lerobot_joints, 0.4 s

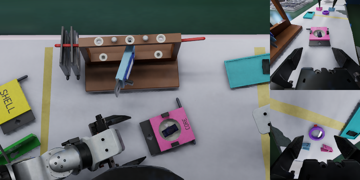R joints -78 -97 97 -8 5 -1 56, 216 -299 44, 2 -7 -100, 95 31 0, 81. L joints -27 70 -70 -34 -37 2 1, 169 13 25, 33 -82 -47, -93 -36 -2, 82. Camera 87 5 847, 22 1 -98, 0 -100 -1
{"right_j1.pos": -78.4, "right_j2.pos": -96.5, "right_j3.pos": 97.1, "right_j4.pos": -8.1, "right_j5.pos": 4.5, "right_j6.pos": -1.3, "right_j7.pos": 56.2, "right_grip.pos": 99, "left_j1.pos": -26.7, "left_j2.pos": 70.0, "left_j3.pos": -69.8, "left_j4.pos": -33.5, "left_j5.pos": -37.2, "left_j6.pos": 2.4, "left_j7.pos": 0.6, "left_grip.pos": 100}

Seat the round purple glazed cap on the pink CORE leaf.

{"right_j1.pos": -78.1, "right_j2.pos": -96.7, "right_j3.pos": 97.4, "right_j4.pos": -7.7, "right_j5.pos": 4.7, "right_j6.pos": -1.3, "right_j7.pos": 56.2, "right_grip.pos": 100, "left_j1.pos": -25.8, "left_j2.pos": 69.9, "left_j3.pos": -70.6, "left_j4.pos": -33.6, "left_j5.pos": -36.8, "left_j6.pos": 1.2, "left_j7.pos": -0.2, "left_grip.pos": 100}
